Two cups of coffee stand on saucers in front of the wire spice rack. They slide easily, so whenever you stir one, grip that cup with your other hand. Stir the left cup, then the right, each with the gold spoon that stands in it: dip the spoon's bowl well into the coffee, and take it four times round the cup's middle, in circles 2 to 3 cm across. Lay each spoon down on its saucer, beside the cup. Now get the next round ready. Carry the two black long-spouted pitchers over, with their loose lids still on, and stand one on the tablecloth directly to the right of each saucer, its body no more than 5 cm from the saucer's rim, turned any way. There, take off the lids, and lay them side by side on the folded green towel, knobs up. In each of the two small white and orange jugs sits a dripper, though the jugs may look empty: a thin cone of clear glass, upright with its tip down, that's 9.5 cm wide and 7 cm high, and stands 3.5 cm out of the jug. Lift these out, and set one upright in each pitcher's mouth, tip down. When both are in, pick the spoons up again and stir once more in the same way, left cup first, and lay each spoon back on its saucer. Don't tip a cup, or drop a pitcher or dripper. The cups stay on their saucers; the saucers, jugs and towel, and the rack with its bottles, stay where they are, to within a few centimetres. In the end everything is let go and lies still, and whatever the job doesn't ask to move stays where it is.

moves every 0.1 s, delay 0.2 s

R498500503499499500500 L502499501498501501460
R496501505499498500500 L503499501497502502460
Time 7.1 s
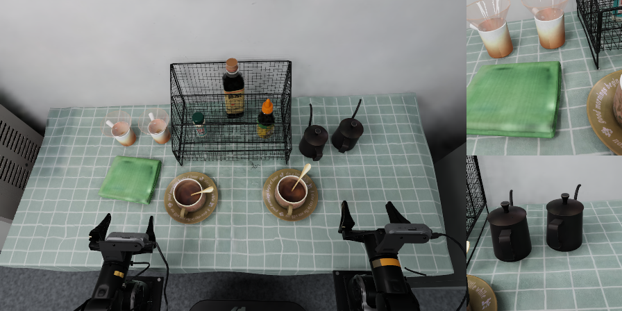C563 R572671300502525597600502497100 L424677294498536593599514497100

R491502512497495500500 L508497504492506504460
R486502518496492499500 L512494506488508504471
R481504523495490499500 L516493510485511505484
R478504526495489499500 L518493513483512506500
R473504528496488500500 L519495515482514507500
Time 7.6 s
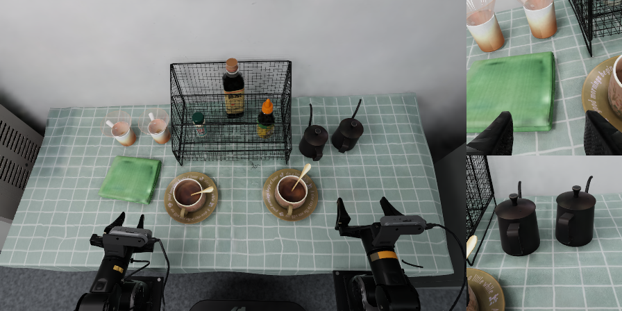C563 R568673305495531595600502504100 L427676296503548588597519487037

R469503530497488500500 L519496517482515508500
R478499522500492500500 L513498512488511505500
R476499520501493500500 L514499511490510503500
R470502519500492501500 L516500512489510502500
R470503519499493501500 L516500513489510502500
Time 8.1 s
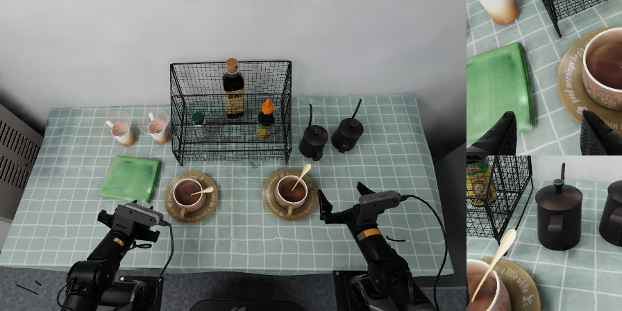C563 R556677314479539590598504521100 L433675302512567573590523464037

R468503517500494501500 L519501514489510502500
R463504515500494500500 L522502514488511502500
R462504513500494500500 L522502513488511503500
R462504510500496500500 L521503513489511504500
R459504507500496499500 L522504513489511505500
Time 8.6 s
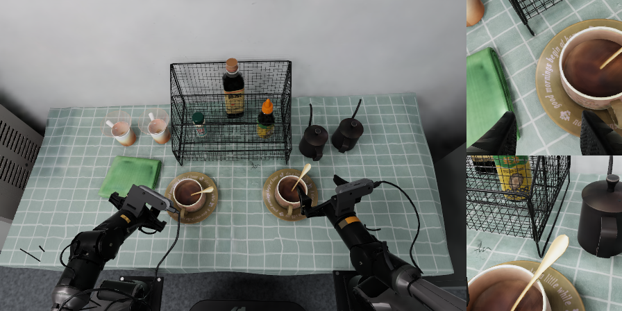C563 R543681319470542586595507530100 L439675307518578560584520449037

R457505504500497499500 L523504513489511505500
R458505502 L523505513489510504500
R458504499501499499500 L523505513489510504500
R458504498 L524506512489510505500
R472502499 L516504507493507504500
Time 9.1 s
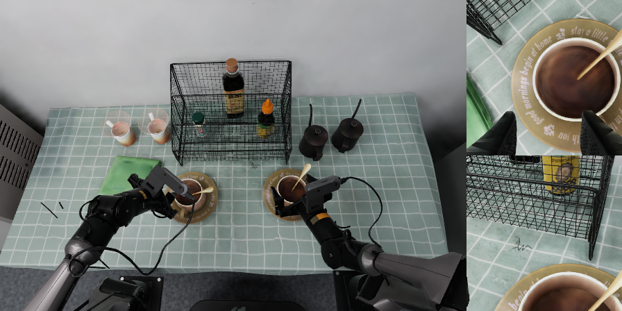C563 R525684319467544583594506534100 L448677313521588544574515434037

R472503497501499499500 L516504507493507504500
R467504494 L518505508492507504500
R461505493501499498500 L520506509491508504500
R460505491 L520507508491508504500
R460506490 L520507508491508504500
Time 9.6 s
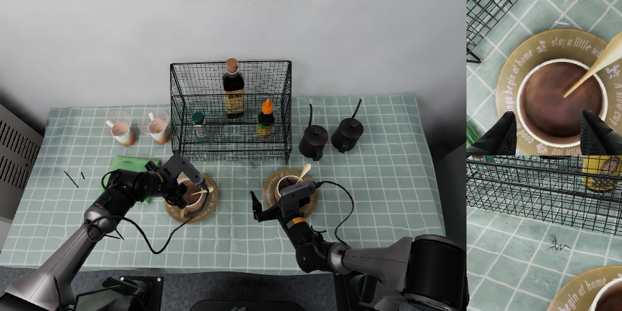C563 R511687317466545583593505535100 L455679318520593532565512425037

R466505491 L518506507493507504500
R465506490502501498500 L517506506493507504500
R463507489502501498500 L517506506493507504500
R470505491 L514505504494506503500
R469505490 L514505504495506503500
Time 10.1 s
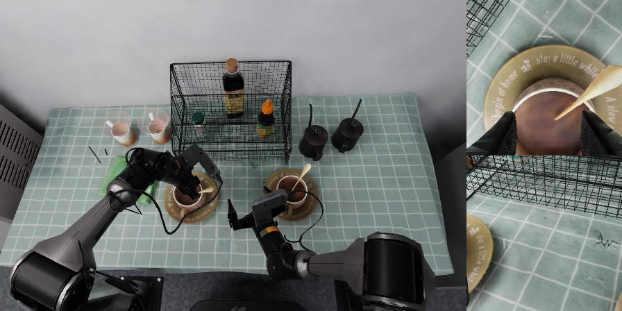C563 R495690312467544583594503535100 L462681322518596520557507418037

R466506489502501498500 L514506504495506503500
R474505492 L511504503496505503500
R474505491 L509504502496504502500
R472506491 L509504502496504502500
R468506489502501499500 L508504500497504502500
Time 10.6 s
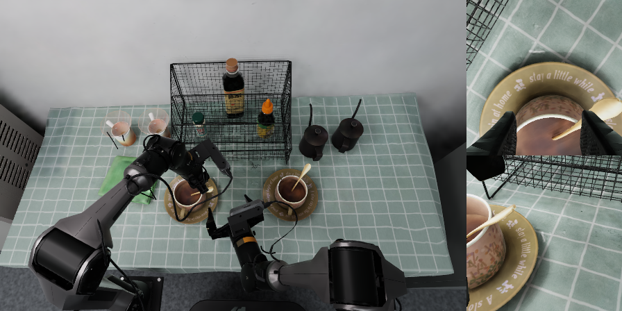C563 R484693308469544584594502534100 L467683325516598515552504415037

R467506488 L506503500497503502500
R470506489 L504502499498502501500
R474505491 L502501499
R483503494 L502500498
R486503495502501498500 L502500498
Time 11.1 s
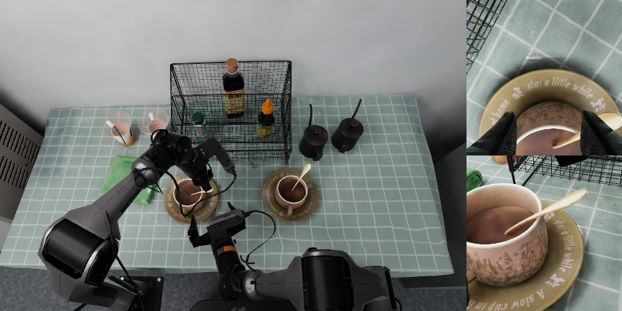C563 R471696303470543585594501533100 L469684326515598512550503414037

R487502495 L502500498
R487502495 L502500498
R488502495 L501500498
R489502496
R490501497
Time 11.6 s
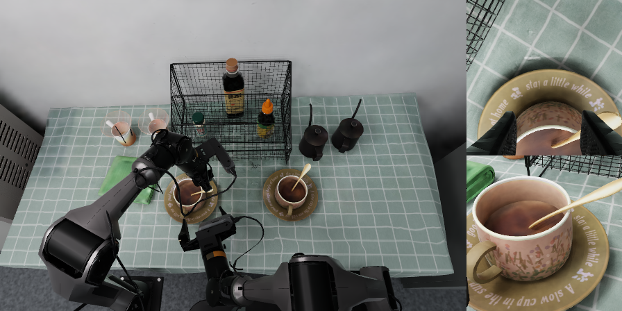C563 R466697301471543586595500532100 L469684325515598511550502413037

R492501497
R493501497
R493501497
R494500498
R495500498
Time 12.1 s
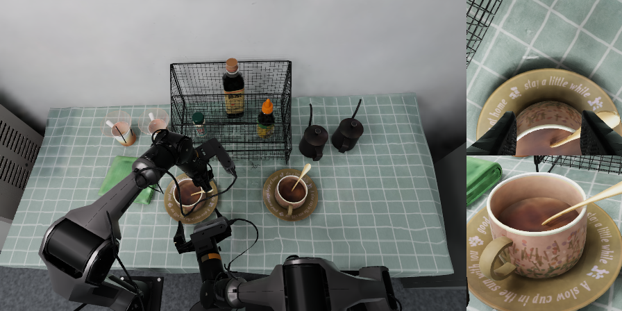C563 R463698300471543586595500532100 L469684325515598511549502413037

R497500499
R498499499
R498499499
R498499499
hold
hold
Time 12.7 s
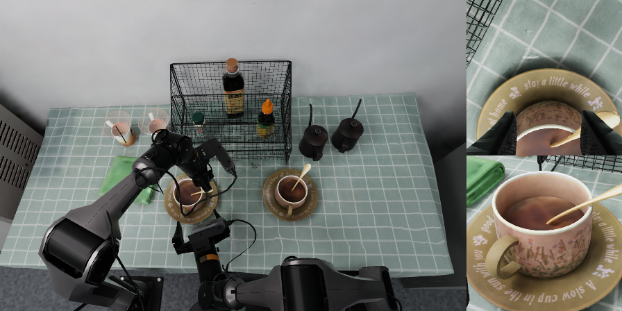C563 R462698300471543586595499532100 L469684325515598511549502413037

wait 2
R499501502
R498502504
R496504510
R493506514
R494505513
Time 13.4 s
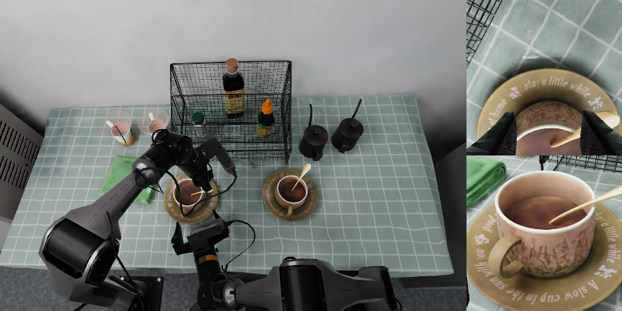C563 R462698300472542586595499532100 L469684325515598511549502413037

R494506512
R494506511500498501500
R494506511
R495504509
R495503508
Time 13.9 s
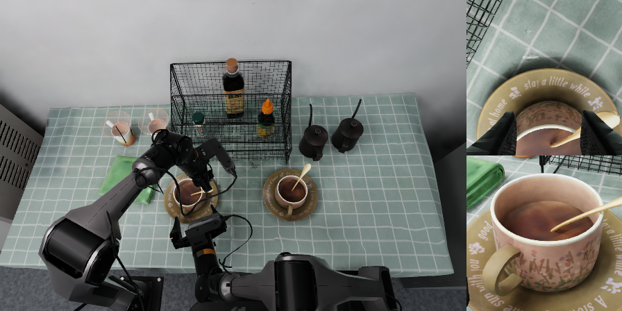C563 R460701305471541586595498532100 L469684325515598511549502413037

R495503507
R496503506
R497503504
R498502502
R498501502
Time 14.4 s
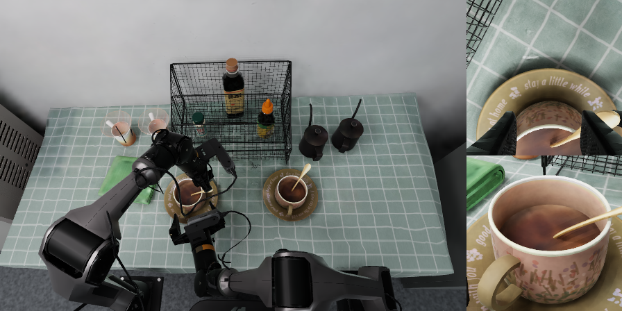C563 R459702307471541586595498532100 L469684325515598511549502413037

R498501502
R498501502
R498501501
hold
R500500500500500500460
R500500499500500500460
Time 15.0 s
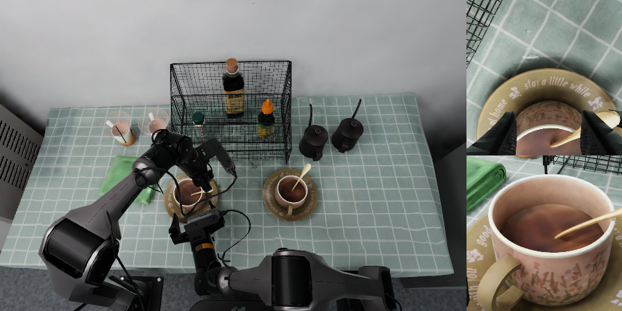C563 R458702307470542586594500533092 L469684325515598511549502413037

R501500499500500500460
R501500499500500500460
R501500498500501500460
R502500498500501499465
R502500498500500499481
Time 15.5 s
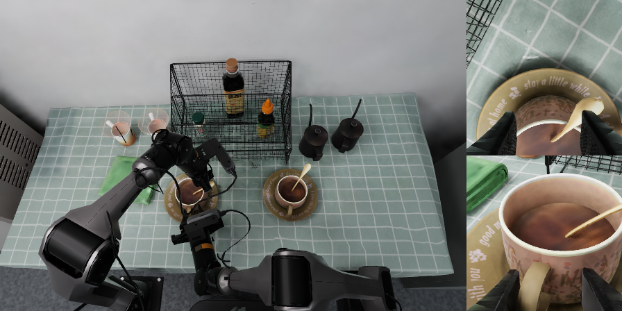C563 R458702307470542586595500533016 L469684325515598511549502413037

R501500497500500499490
R501500497500500499490
R502500497500500499490
R502500496
R502500496
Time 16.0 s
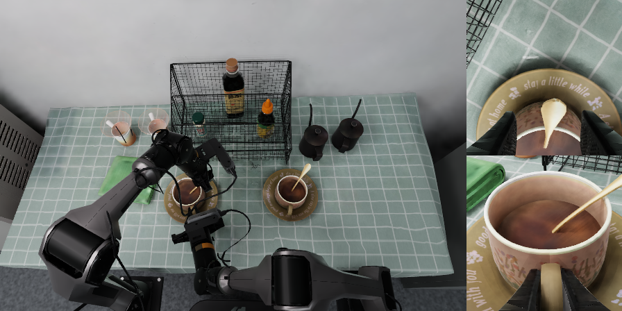C563 R459702307471542586595500532011 L469684325515598511549502413037

R502500496
R502500495
R502500496
R502500497
R501500498
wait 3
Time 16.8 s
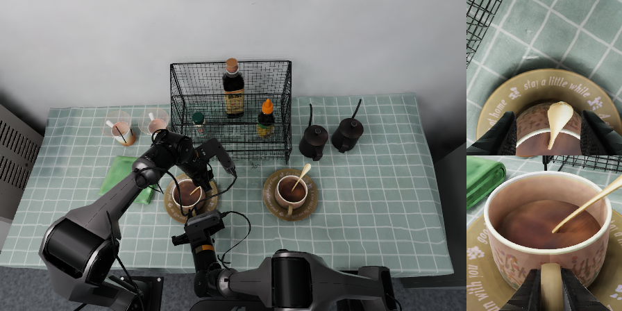C563 R459702306471542586595499532011 L469684325515598511549502413037

hold
L501503500500501500500
L501505499499502500500
L502511498499505500500
L503516496498508500500
L504519495498508500500
L505519496498507499500
L504514498499504499500
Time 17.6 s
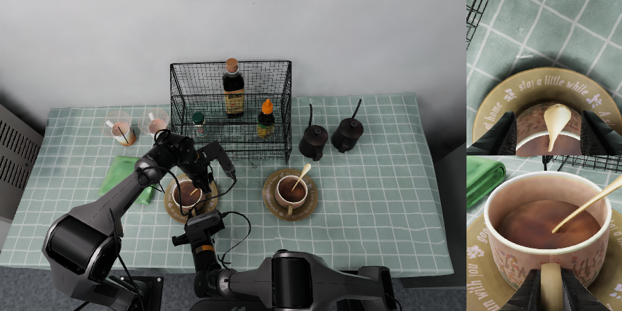C563 R459702306471542586595499532011 L469688324514599507541500409037

L503509499
L502505500
L502503500
L502503500
L501503500
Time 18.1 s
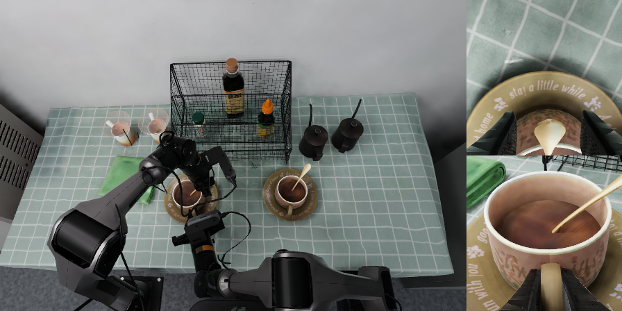C563 R459702306471542586595499532011 L470691323515599505539499408037

L501502500
hold
L500501500500500500464
L500501500500500500464
L500501500500500500480
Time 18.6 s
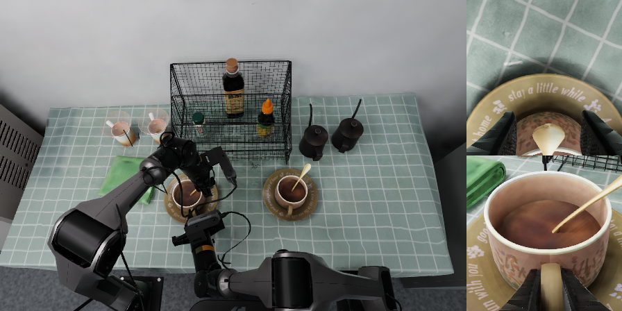C563 R459702306471542586595499532011 L470691323516599506539499408021

L500501500500500500485
L500501500500500500485
L500501500500500500485
L500499501501499499490
L499497501501498498490
L497490504503493495490
L495483507504489492490
L493477510506484488490
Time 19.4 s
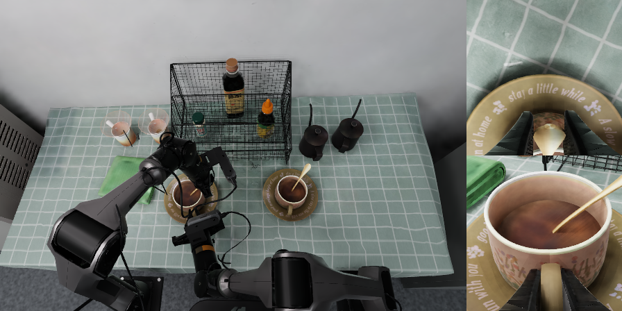C563 R459702306471542586595499532011 L470691323517598507540499408016

L491472512508482486490
L489473512509480486490
L489474511510479487490
L488478509510479487490
L487479508510478488490
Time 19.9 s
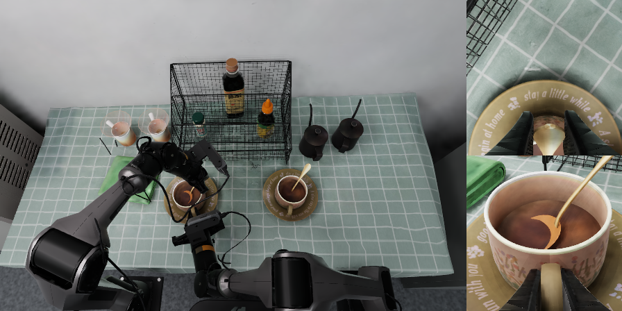C563 R459702306471542586595499532011 L467683326530592523562500421016

L487482507511478489490
L487483506511477490490
L486485505512477491490
L486485504511477491490
L488487503511479493490
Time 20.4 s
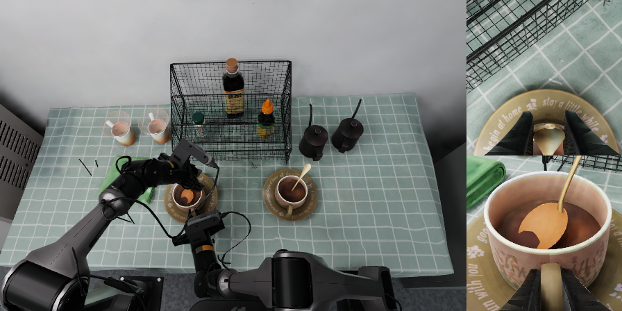C563 R459702306471542586595499532011 L462679327531584545583499444016

L490488502510481495490
L492489501509484496490
L493489501508486496490
L494490501507488497490
L495490502507489498490
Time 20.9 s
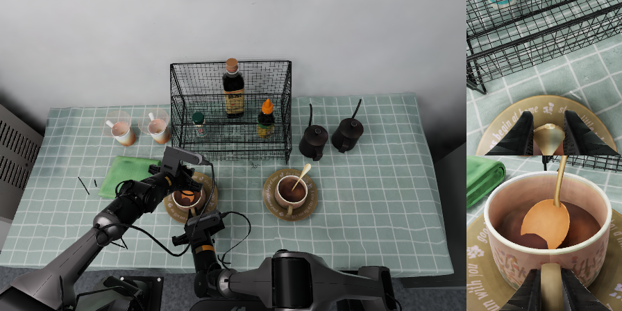C563 R459702306471542586595499532011 L458678326522577560594500466016

L496490502506489498490
L496491501506489498490
L496491501506488499490
L493493500505486500490
L492492502504487500490
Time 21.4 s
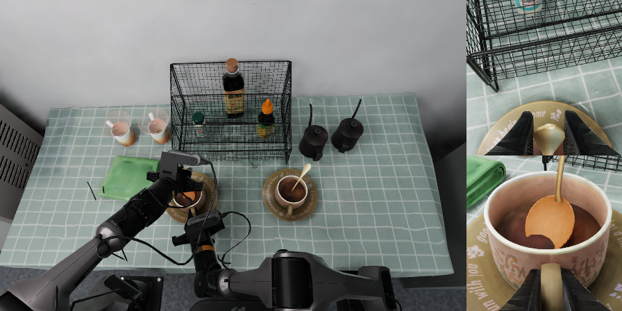C563 R459702306471542586595499532011 L458677326514573567598500481016

L492492503504489500490
L494493503503493501490
L495494503503495501490
L495495503502497501490
L496495503502498501490
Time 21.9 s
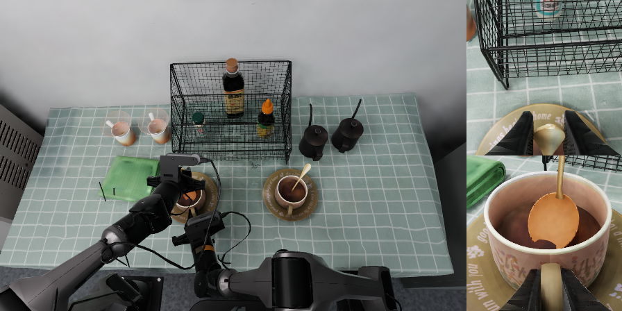C563 R459702306471542586595499532011 L457676326507571570600499491016

L496496503502499502490
L496496503502498502490
L497496502
L498497502
L499497502
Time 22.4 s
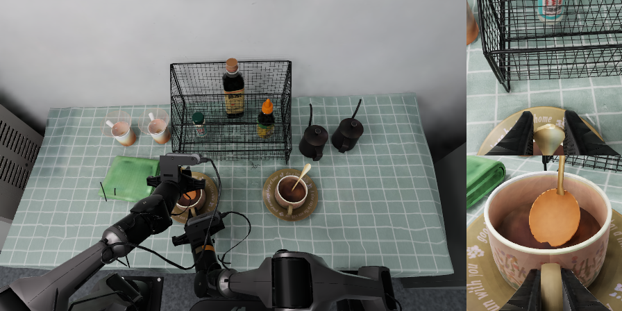C563 R459702306471542586595499532011 L457675326506570571600500492016

L500497501
L500498501
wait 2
L501502500499502499490
L501506498499503499490
L504510495498505498490
L508514491497506497490
L511512495497505497490
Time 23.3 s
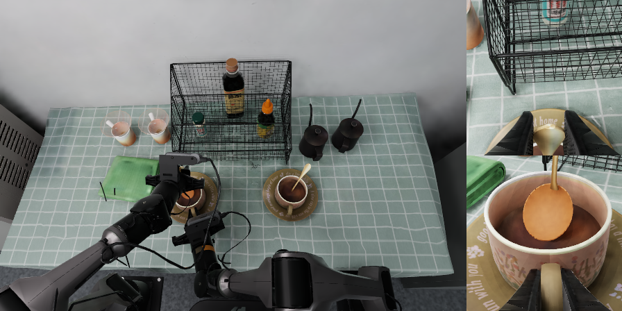C563 R459702306471542586595499532011 L456675326506570571600501490016

L513509500497503497490
L507506509498502498490
L501504516
L492502514
L485502508
